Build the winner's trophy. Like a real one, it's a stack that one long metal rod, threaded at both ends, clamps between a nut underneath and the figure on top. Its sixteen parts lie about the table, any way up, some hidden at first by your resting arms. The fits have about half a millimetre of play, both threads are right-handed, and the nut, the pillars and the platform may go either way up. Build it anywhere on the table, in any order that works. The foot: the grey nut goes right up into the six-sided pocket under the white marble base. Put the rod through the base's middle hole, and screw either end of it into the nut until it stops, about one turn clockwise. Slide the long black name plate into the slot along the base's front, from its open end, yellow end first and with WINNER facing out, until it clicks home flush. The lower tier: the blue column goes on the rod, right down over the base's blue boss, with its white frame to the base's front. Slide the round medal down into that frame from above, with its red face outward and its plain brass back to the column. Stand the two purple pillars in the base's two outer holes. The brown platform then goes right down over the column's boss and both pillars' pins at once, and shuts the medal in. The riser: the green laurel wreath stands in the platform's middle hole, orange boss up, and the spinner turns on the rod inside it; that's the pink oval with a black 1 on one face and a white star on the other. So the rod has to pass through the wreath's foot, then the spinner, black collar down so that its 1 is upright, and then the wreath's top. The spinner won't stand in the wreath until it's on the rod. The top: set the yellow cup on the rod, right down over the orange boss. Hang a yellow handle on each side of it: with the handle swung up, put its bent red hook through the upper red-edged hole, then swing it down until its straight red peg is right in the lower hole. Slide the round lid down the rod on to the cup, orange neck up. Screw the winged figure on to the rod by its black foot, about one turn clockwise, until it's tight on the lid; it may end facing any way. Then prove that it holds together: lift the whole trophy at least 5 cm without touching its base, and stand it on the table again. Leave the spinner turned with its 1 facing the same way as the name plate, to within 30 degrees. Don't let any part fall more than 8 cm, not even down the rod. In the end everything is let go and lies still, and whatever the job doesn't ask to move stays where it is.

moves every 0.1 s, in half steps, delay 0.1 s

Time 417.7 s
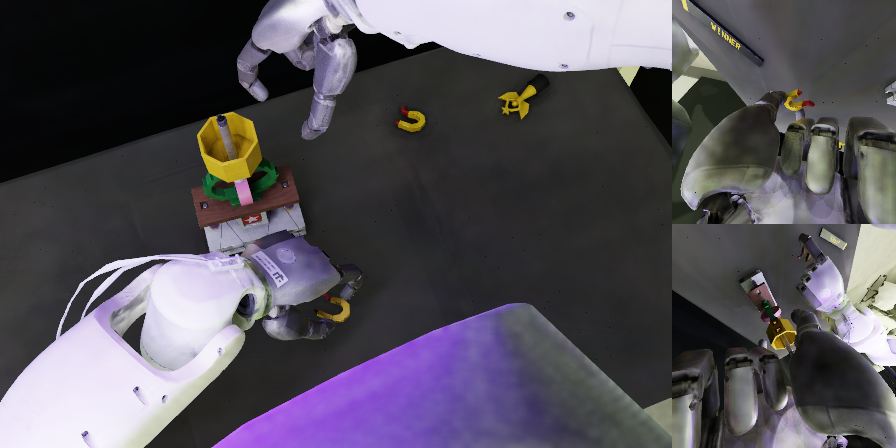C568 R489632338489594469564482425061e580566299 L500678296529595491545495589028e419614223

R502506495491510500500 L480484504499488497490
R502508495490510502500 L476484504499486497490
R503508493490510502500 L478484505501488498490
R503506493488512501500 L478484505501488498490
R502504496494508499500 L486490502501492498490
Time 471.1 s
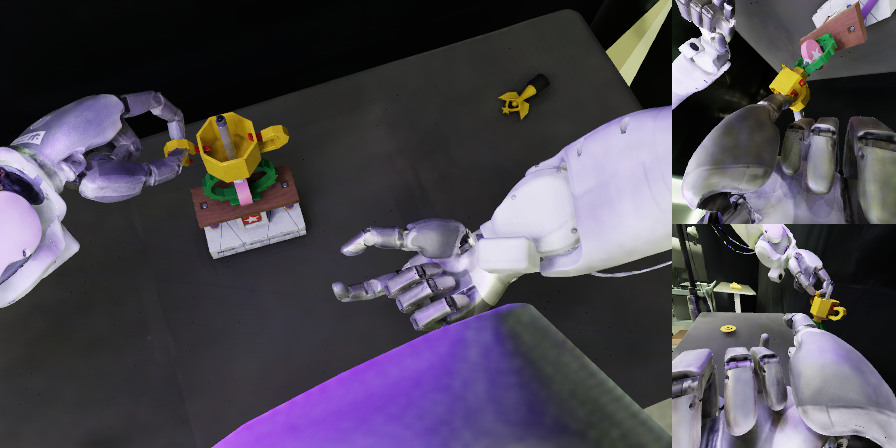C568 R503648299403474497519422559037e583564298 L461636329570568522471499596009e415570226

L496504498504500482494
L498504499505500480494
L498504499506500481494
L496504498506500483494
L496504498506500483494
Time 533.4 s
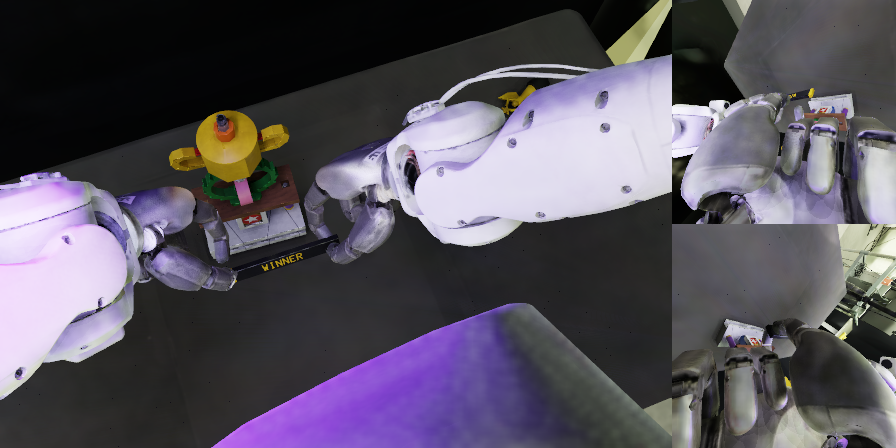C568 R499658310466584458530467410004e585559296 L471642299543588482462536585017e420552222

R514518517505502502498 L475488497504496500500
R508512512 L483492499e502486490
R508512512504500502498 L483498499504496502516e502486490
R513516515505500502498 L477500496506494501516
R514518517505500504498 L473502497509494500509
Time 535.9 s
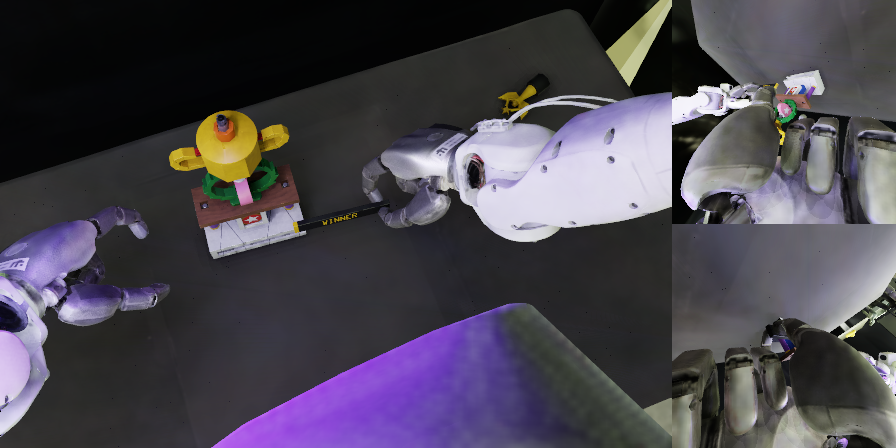C568 R515679331455587479529492405004e590575299 L449655302547587515457508590063e411563213

R508512510 L495518506
R508514510504500502498 L500516509502502496517
R509520513 L502520514503504497517
R509524513504502502498 L502524514503504497509
R508522512505502502498 L501524516503504497500
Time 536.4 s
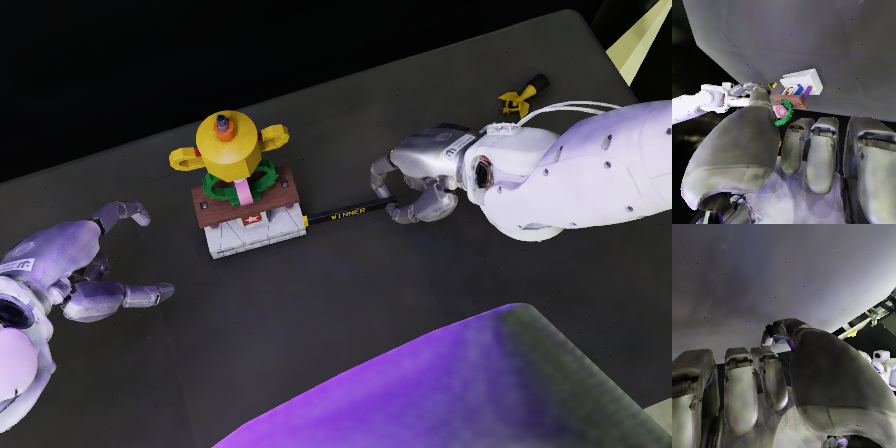C568 R517684334453586482528495404004e590579300 L448659305549586516460506591079e411567217

R508522512 L501524516503504497500
R509522513504500502498 L504524515503504497500
R509522513505500502498 L504524515502504496500
R505516509 L502516510
R501510503 L502516510502502496500
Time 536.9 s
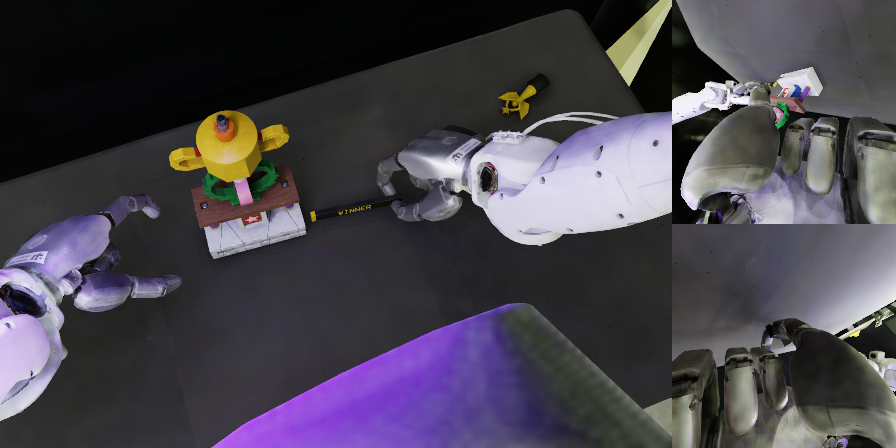C568 R519689337452586485528499404004e589584300 L449665310552584517463504593079e413573223

R499510502 L504520515
R499510502 L506524516503502497500
R499510502 L506524516503504497500
R499510502502500501498 L504524515502504496500
R499512502 L506522516502504496500
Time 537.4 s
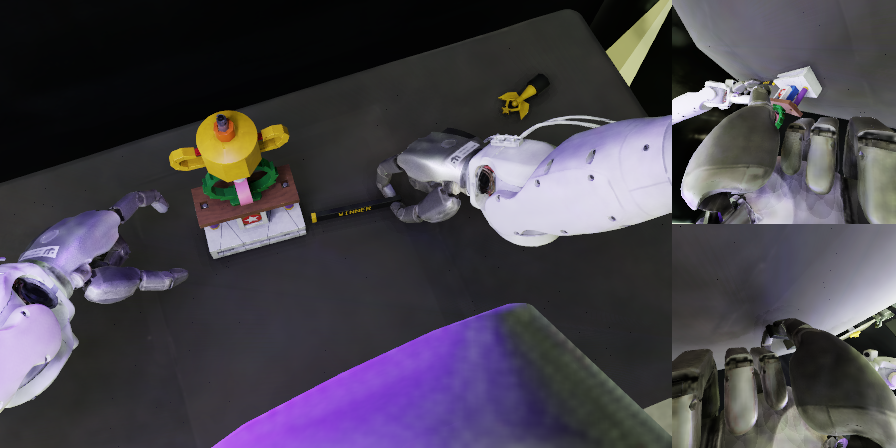C568 R519692338452586486528500404004e588586300 L450671314555582518465503594079e414578227

R499512502 L506524516502504496500
R499506502 L504516511
L502516510501502498500
L502520514503502497500
L505522513503504497500
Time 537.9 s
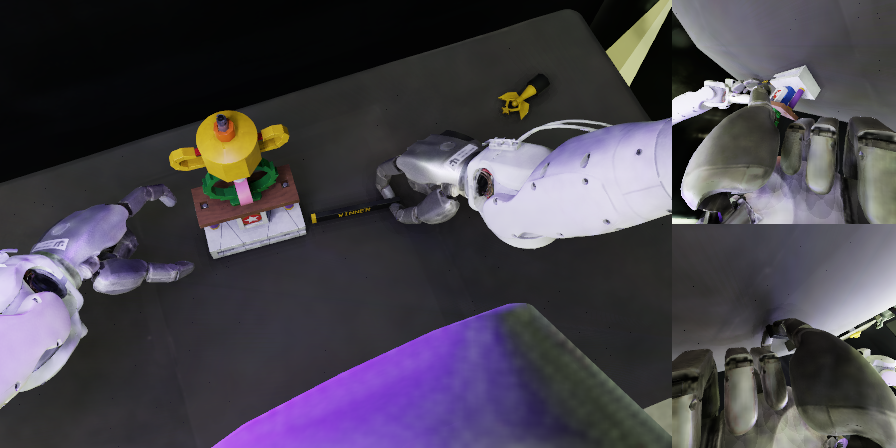C568 R519693338452586486528500404004e587587300 L450675318557580518467501595079e416583231

L506518511
L506516511501502498500
L504516511
L503516508501502498500
L503512508
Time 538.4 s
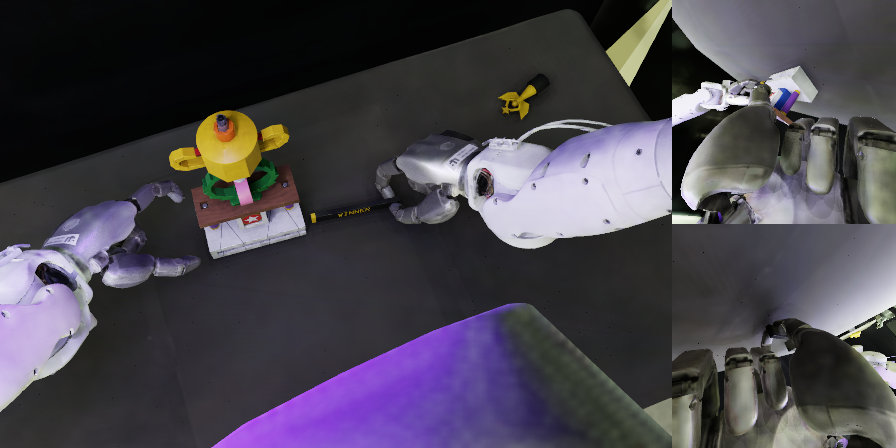C568 R519693338452586486528500404004e587587300 L451679321558579519469500595079e419588234

L504512506501502498500
L504510506
L504510506501502498500
L502508505e501520498
L503508503e500518496
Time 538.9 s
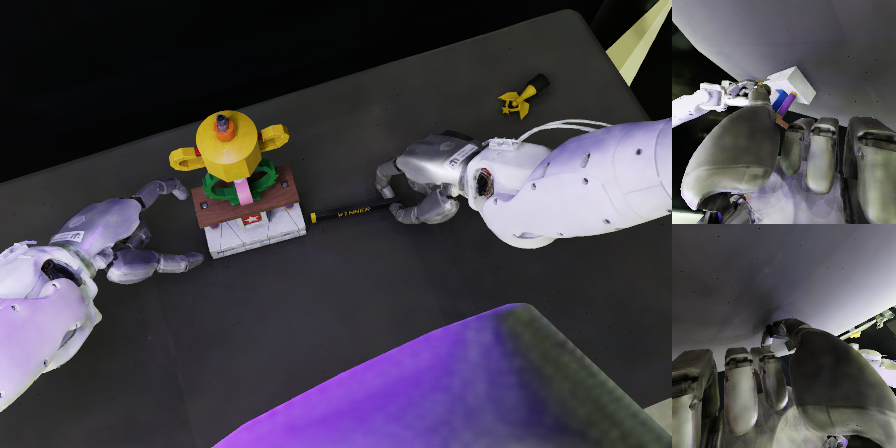C568 R519693338452586486528500404004e587587300 L451682323560578518471500596079e420592235

L500508504501500498500
L501506503
L501506503
L503506503
L503506503501502498500
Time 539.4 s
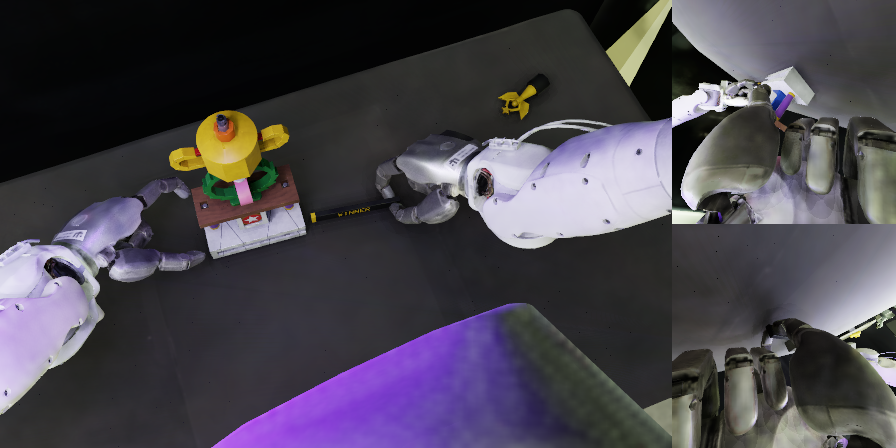C568 R519693338452586486528500404004e587587300 L451683324560578519471500596079e420594235

L503506503
L503508503
L503506503
L503506503501502498500
L503506503e500518496
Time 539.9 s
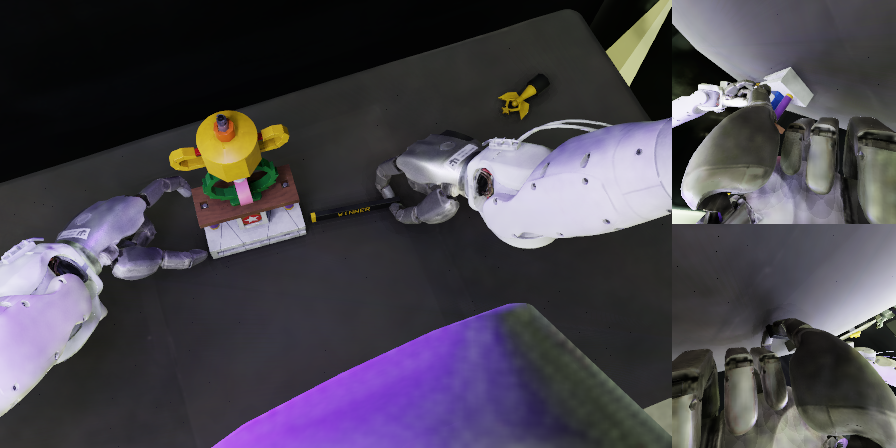C568 R519693338452586486528500404004e587587300 L452684325561577519472499596079e421596236

L501506503e499518493
L498504499
hold
hold
hold
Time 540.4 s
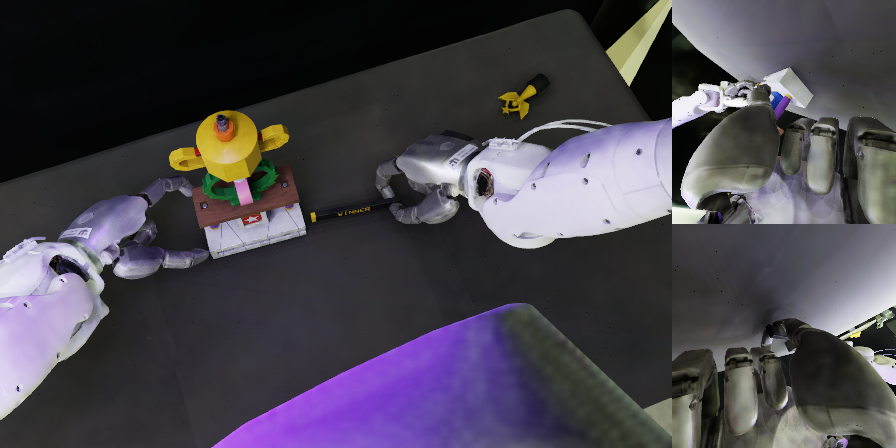C568 R519693338452586486528500404004e587587300 L452685325561577519472499596079e422599235

hold
L504506502
L507512503
L510512502
L506506501
L506506501
L505508502
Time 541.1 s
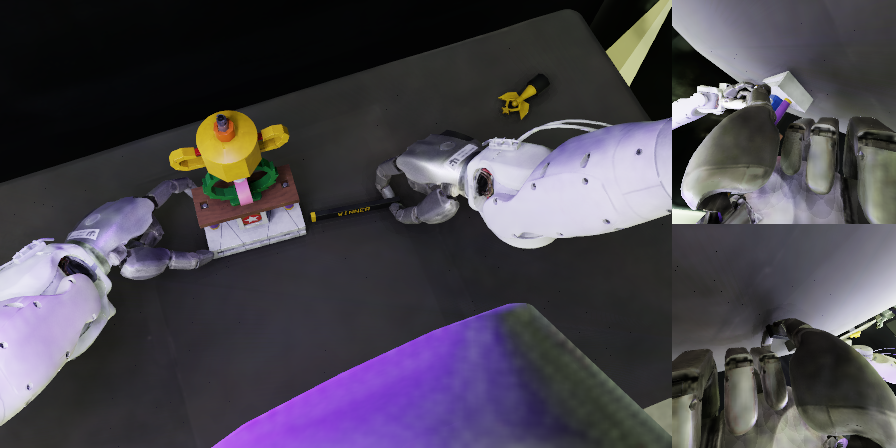C568 R519693338452586486528500404004e587587300 L453687325561577519472499596079e423600236

L505508502
L506506501
L506506501
L505506502e499514493
L505506502e499514493
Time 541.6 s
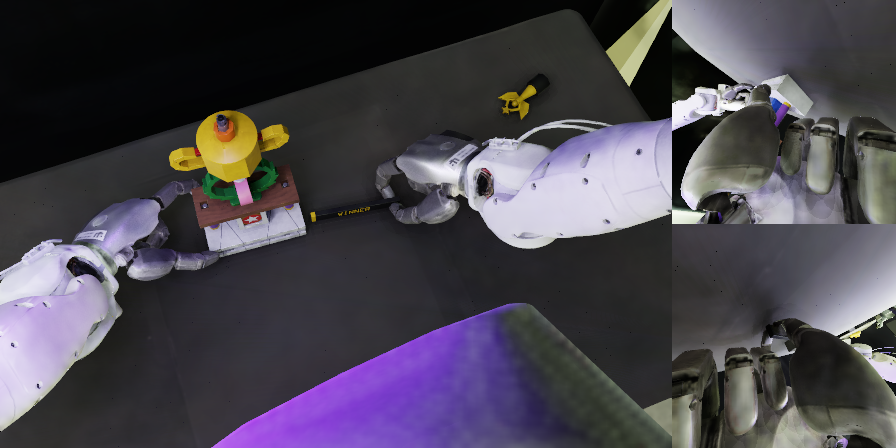C568 R519693338452586486528500404004e587587300 L455689326561577519472499596079e424602237

L503506499
L504506500
L504506502
L504506502
L506506501
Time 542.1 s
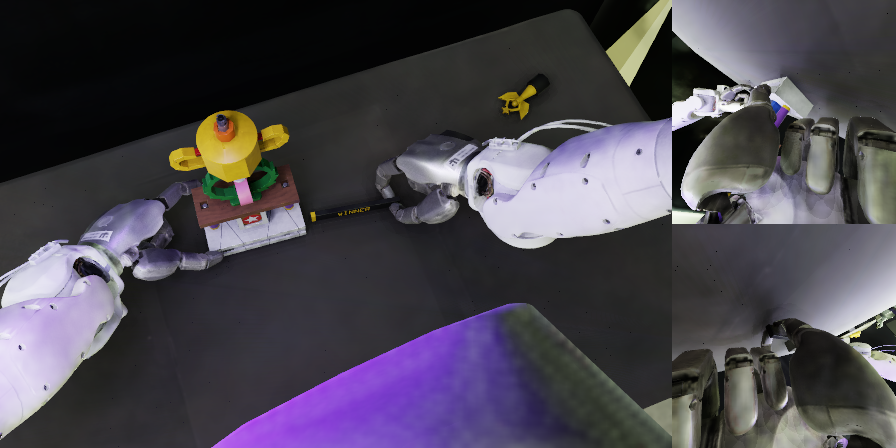C568 R519693338452586486528500404004e587587300 L456691326561577519472499596079e424604236

L506504501
L504504502
L504504502
L506506501
L504504502500500500460
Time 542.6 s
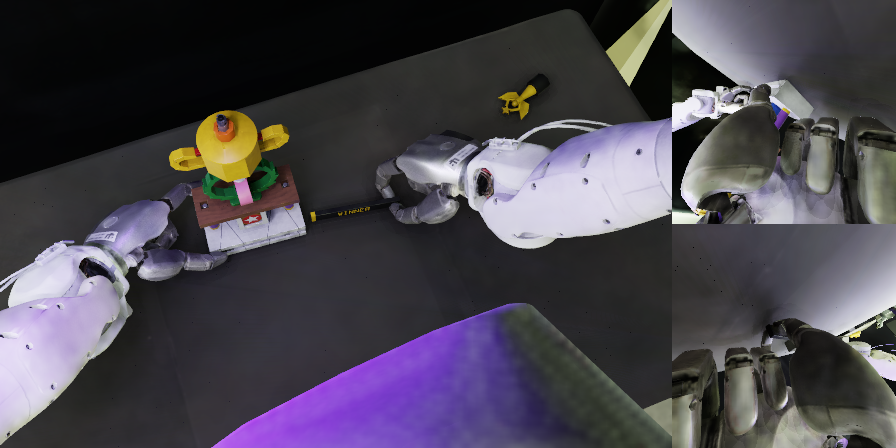C568 R519693338452586486528500404004e587587300 L457692326561577519472499596079e425605237

L502500501500500500460
L500500500500500500460
L500500500500500500460
L500500500500500500460
hold
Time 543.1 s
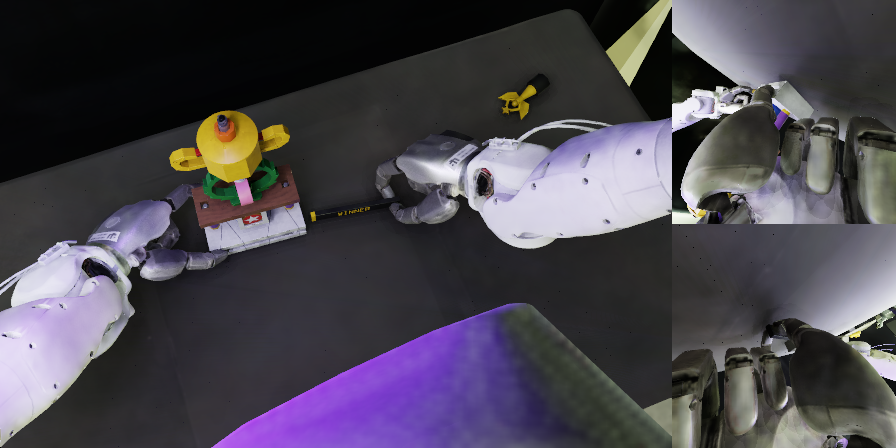C568 R519693338452586485529500404004e587588300 L457692327561577518472499596070e425605237

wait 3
R498502499498496499498
R496502498496492498498
R496502498496490498498
R496502498496488498498
R495502498498492499498
R495500498
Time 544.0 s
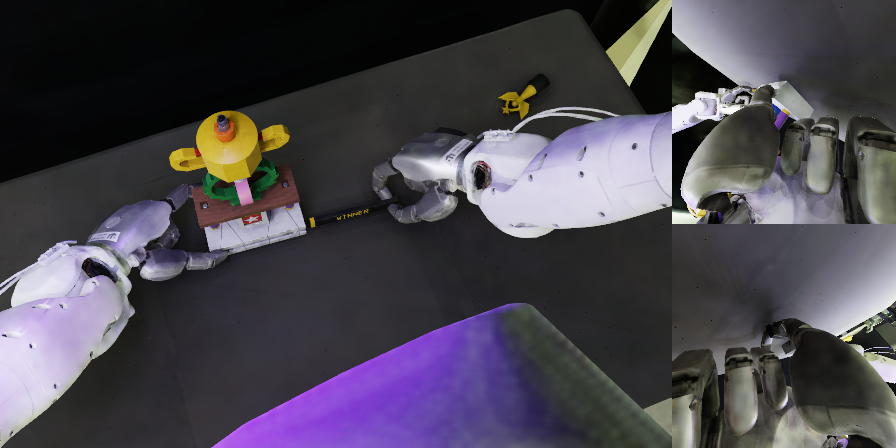C568 R518694338454586480535497407004e586588301 L457692327561577518472499596070e425605237

R495500498
R492500499
R494500499
R496500498
R496500498
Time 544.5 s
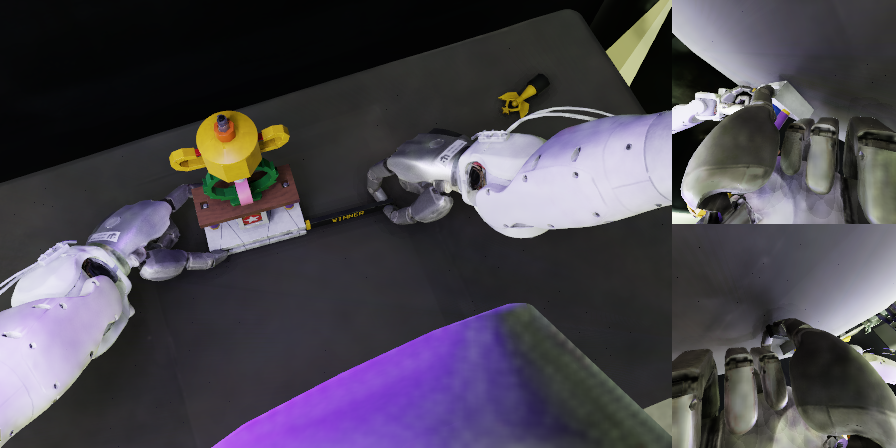C568 R517694337454586480536497407004e585588301 L457692327561577518472499596070e425605237

R495500498
R494500499
R494500499
R494500499
R494500499
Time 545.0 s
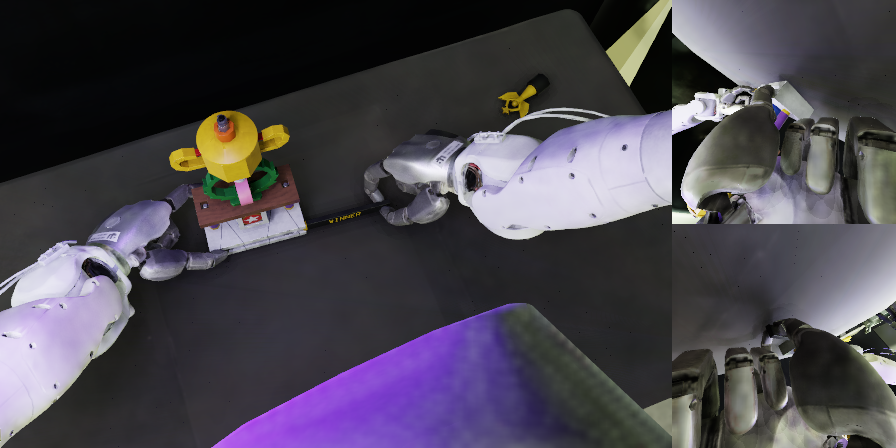C568 R515694337454586480536497407004e584588301 L457692327561577518472499596070e425605237

R496500498
R496502498
R494500499
R492500499
R494500499
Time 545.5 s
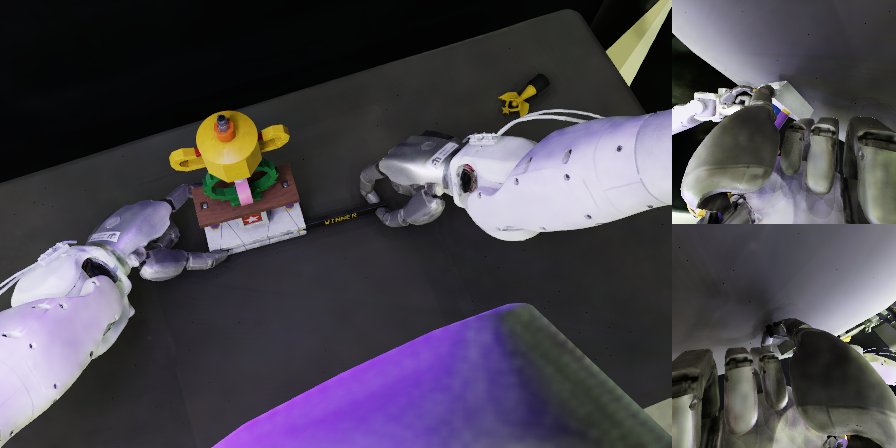C568 R514694336454586480536497407004e583588301 L457692327561577518472499596070e425605237

R495500498
R493500497
R492500499
R496500500
R496500498
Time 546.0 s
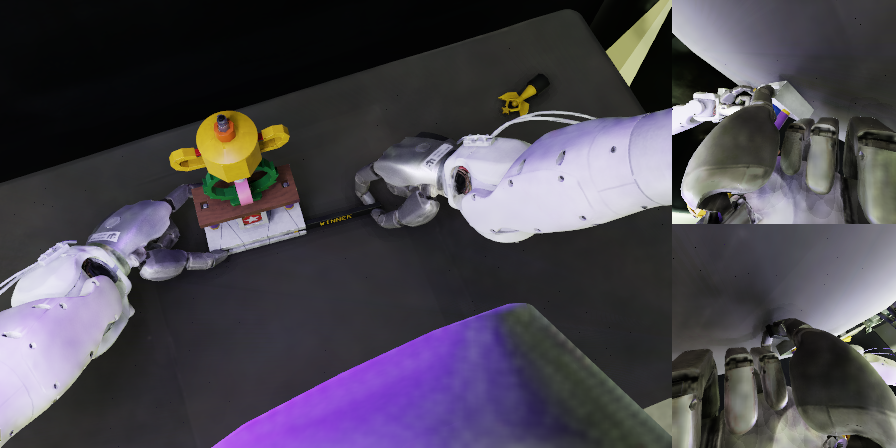C568 R512694336454586480536497407004e583588301 L457692327561577518472499596070e425605237

R495500498
R492500499
R492500499
R492500499
R495500498
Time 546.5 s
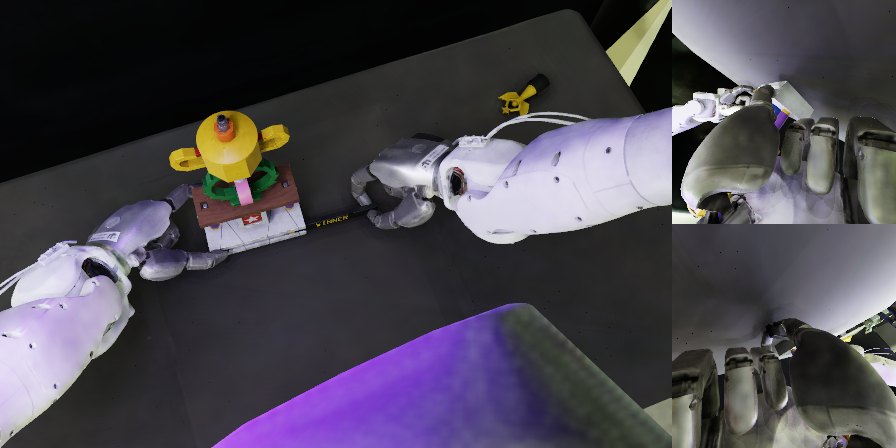C568 R511694336454587480536497407004e582588301 L457692327561577518472499596070e425605237

R495500498
R494500499
R492500499
R493500497
R493500497
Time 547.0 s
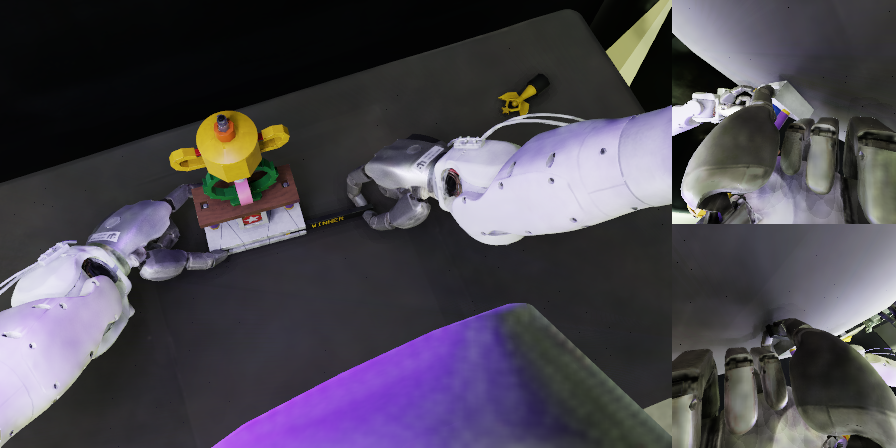C568 R509694335454587480536497407004e581589301 L457692327561577518472499596070e425605237

R495500498
R495500498
R495500498
R492500499
R490500498
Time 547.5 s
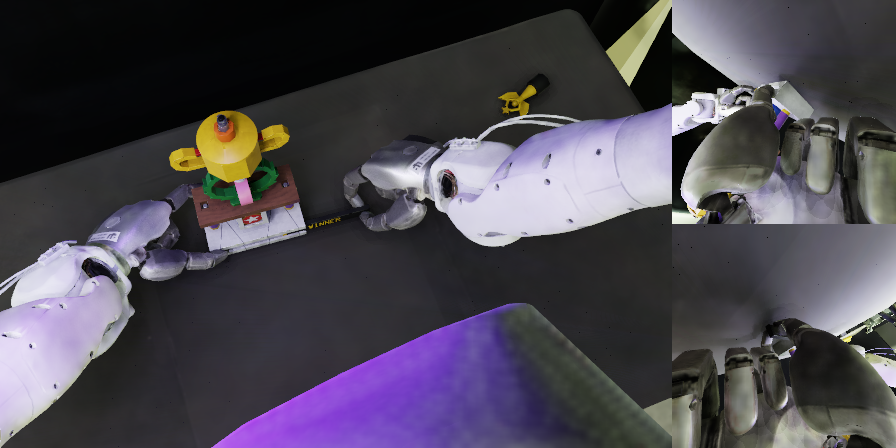C568 R508694335454587480536497407004e580589301 L457692327561577518472499596070e425605237

R491500496
R495500498
R496500498
R495500498
R491500496
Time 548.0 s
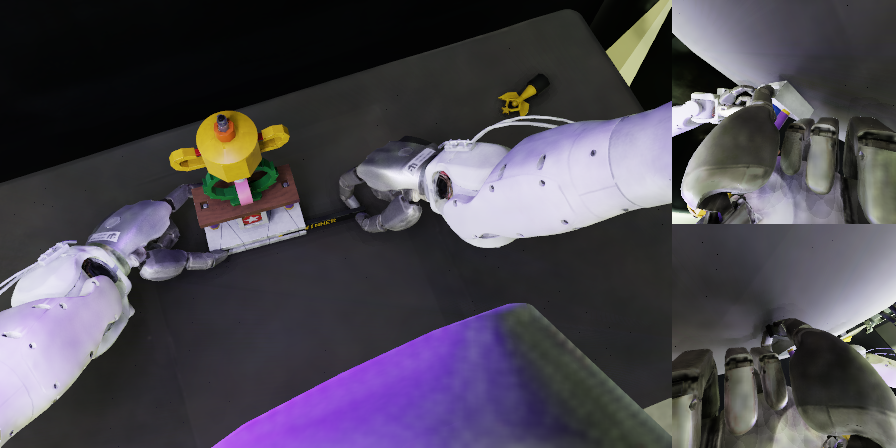C568 R507694334454587480535497407004e579589301 L457692327561577518472499596070e425605237

R490500498
R490500498
R495500498
R496500498
R495500498
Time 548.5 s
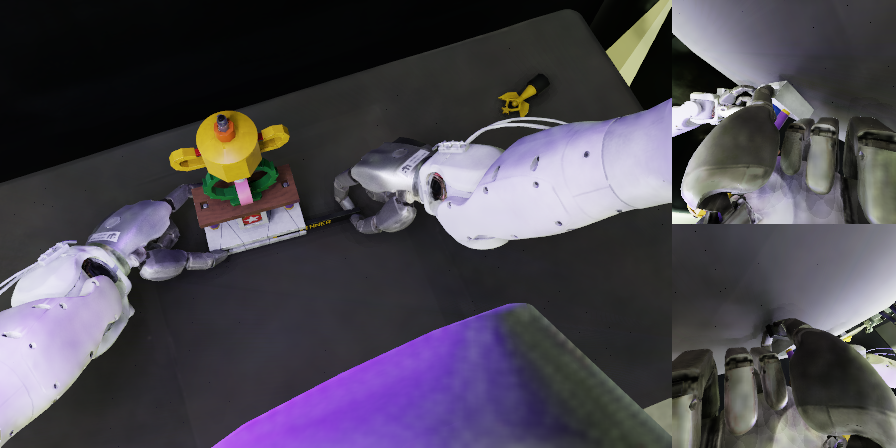C568 R505694334454587480536497407004e578589301 L457692327561577518472499596070e425605237

R493500497
R493500497
R491500496
R495500498
R495500498
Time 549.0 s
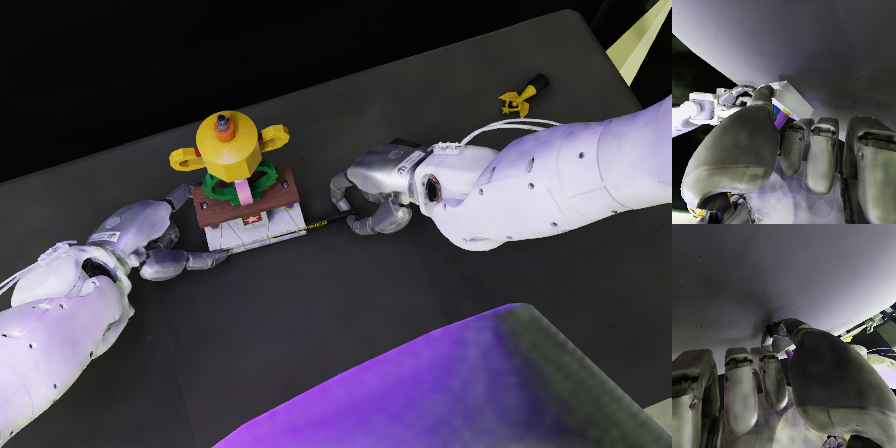C568 R504694334454587480535497407004e577589301 L457692327561577518472499596070e425605237

R493500497
R490500498
R490500498
R493500497
R496500498
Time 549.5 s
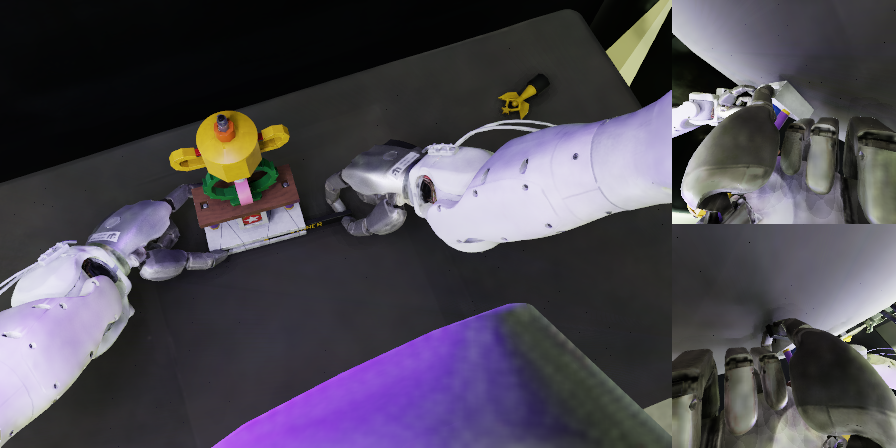C568 R502694333454587480536497407004e576589301 L457692327561577518472499596070e425605237

R495500498
R493500497
R493500497
R493500497
R491500496
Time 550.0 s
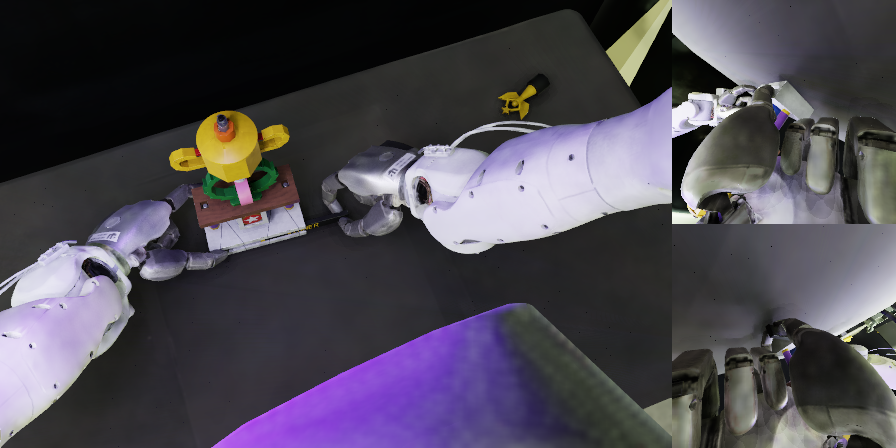C568 R501694333454587480535497406004e575589301 L457692327561577518472499596070e425605237

R493500497
R495500498
R493500497
R491500496
R491500496
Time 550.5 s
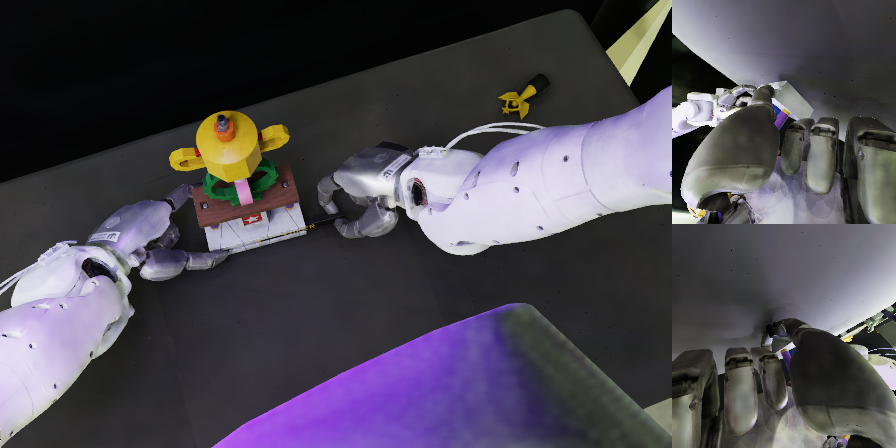C568 R499694332454587480535497406004e574590301 L457692327561577518472499596070e425605237

R491500496
R495500498
R495500498
R493500497
R491500496
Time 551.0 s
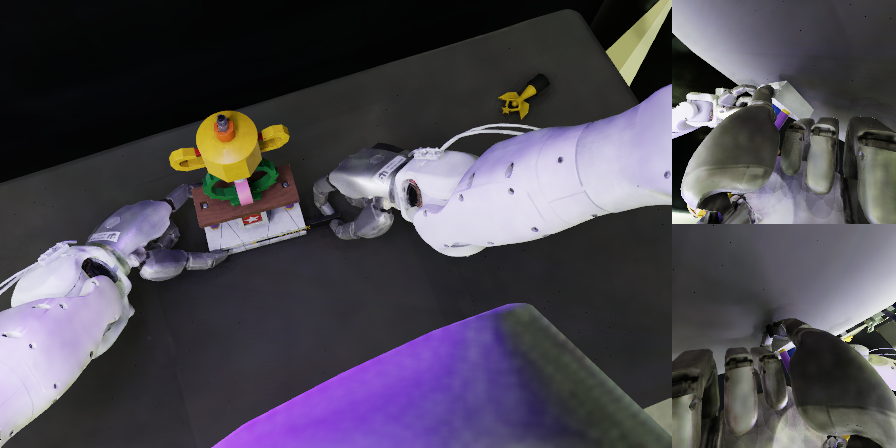C568 R498694332454587480535497406004e573590301 L457692327561577518472499596070e425605237

R491500496
R493500497
R495500498
hold
hold
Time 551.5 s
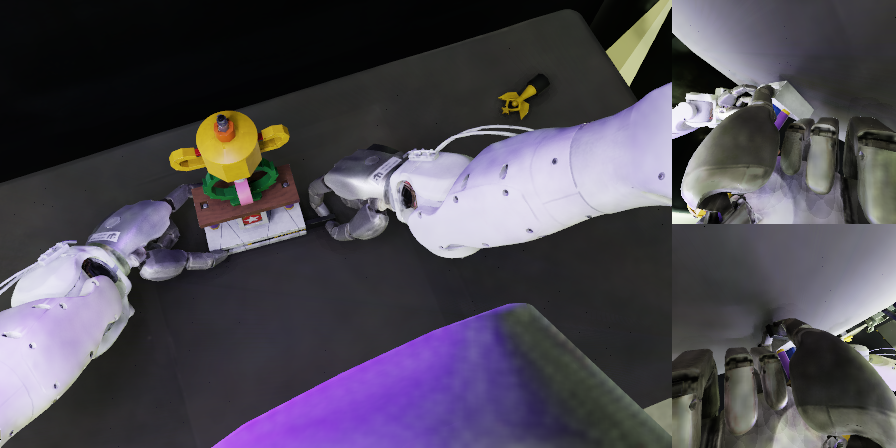C568 R496694331454587480535497407004e573590301 L457692326561577518472499596070e425605237

hold
hold
R498500499498500499516
R500500500498500499516
R500500500500500500511
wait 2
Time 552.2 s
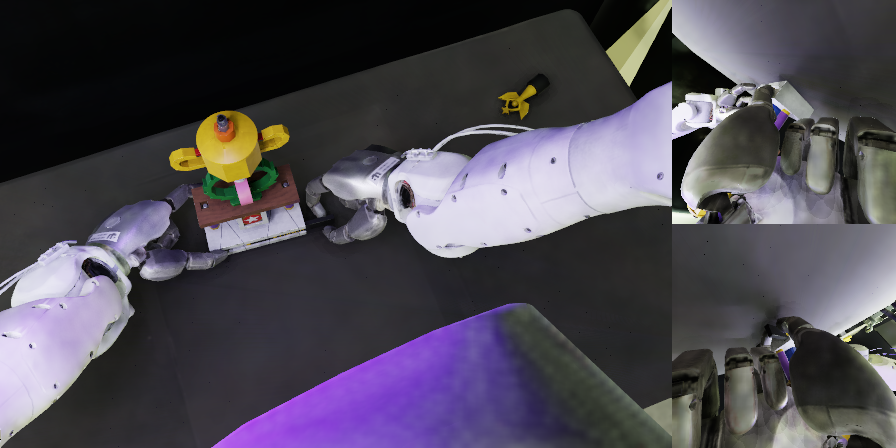C568 R496694331454586479536497407016e573589301 L457692326561577518472499596070e425605237

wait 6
R510480502497504503500
R519462506494508504500
R517466506488516508505
R513478500482524510505
R511488496480526511508
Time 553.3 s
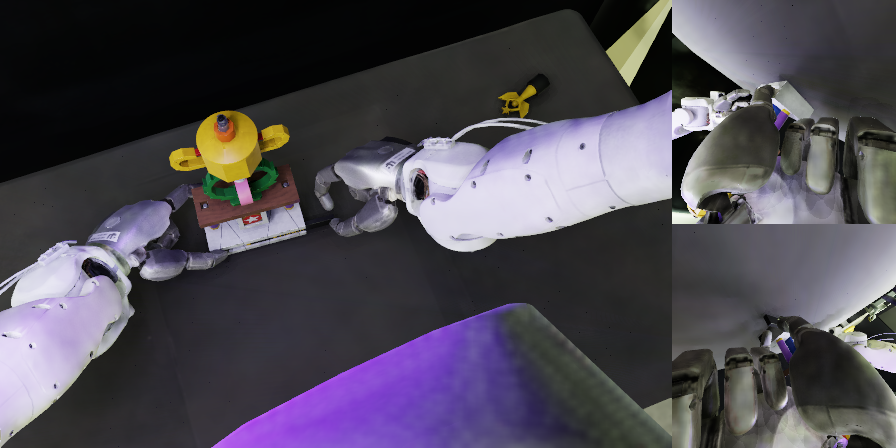C568 R500687332447582478525490404019e579587301 L457692326561577518472499596070e425605237

R506492496480524511506
R507496494480524511508
R507496494480526511506
R507496494480526511507
R506496496482526511505
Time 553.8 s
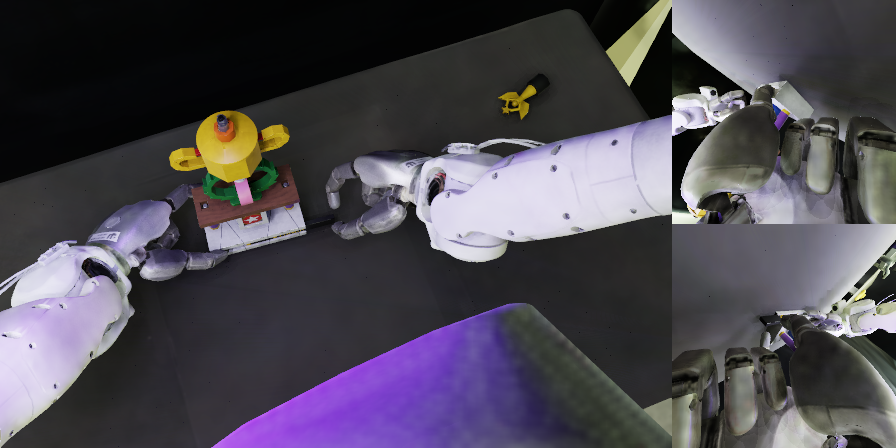C568 R501686330434572477504473404031e586589300 L457692326561577518472499596070e425605237

R506500496482526511507
R504504495481524509506
R503504497489514506500
R503502497491512505500
R503504497489516506500
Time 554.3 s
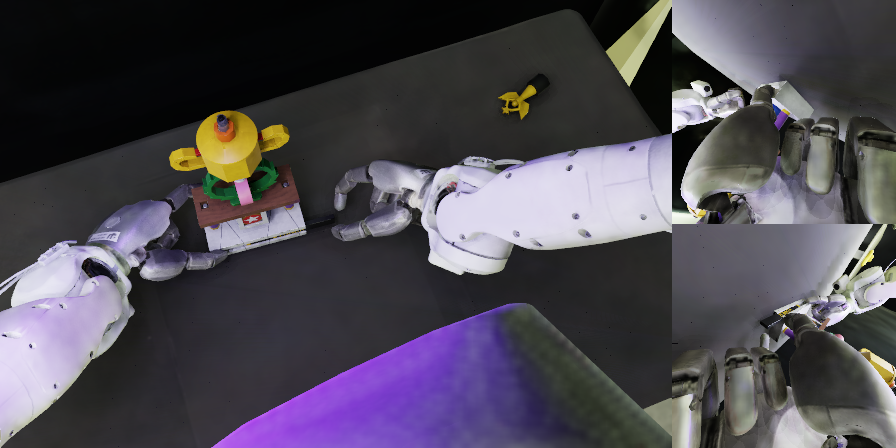C568 R502686329425564481489460409037e591592299 L457692326561577518472499596070e425605237

R503506497488518508500
R504504495488516508500
R504504495488516508500
R502504496488516508500
R501502498491510505500
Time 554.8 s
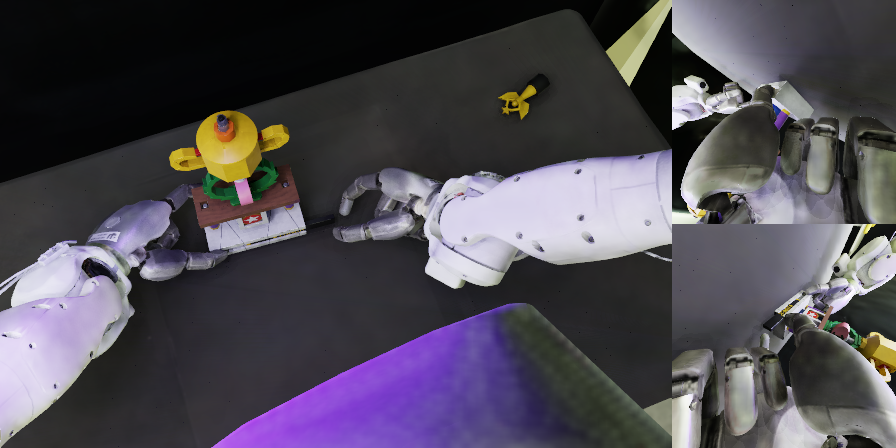C568 R503688328419557486479449417037e594596298 L457692326561577518472499596070e425605237

R503502499491510505500
R503504497489514506500
R503506497488516508500
R501502498494510504500
R501502498495508502500
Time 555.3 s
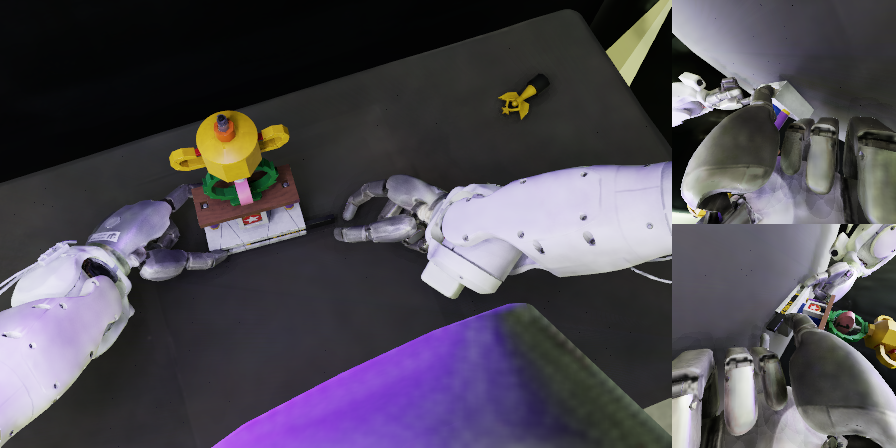C568 R504689328415552490472440425037e596598297 L457692326561577518472499596070e425605237

R501502498494510504500
R503502499497506503500
hold
hold
hold
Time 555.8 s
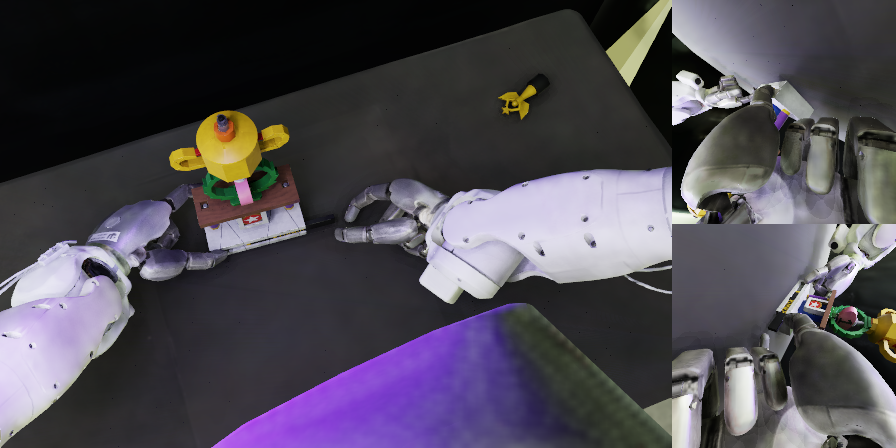C568 R504689328414550492471438427037e596599297 L457692326561577518472499596070e425605237

R496500498
R493500497
R492500499
R494498499
R495500498
R495500498
R494500499
